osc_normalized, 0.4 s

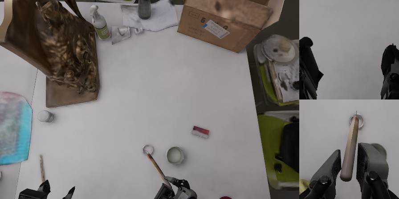R 333 42 251, 46 53 -72, 82 -56 11, 19. L 329 418 242, 75 -16 -64, -22 -98 0, 80. Camera 461 99 940, 25 -1 -97, -3 -100 0

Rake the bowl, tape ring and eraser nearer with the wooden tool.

[0.016, 0.008, 0.044, 0.000, 0.000, 0.000, 1.00, 0.000, 0.000, 0.000, 0.000, 0.000, 0.000, -0.33]
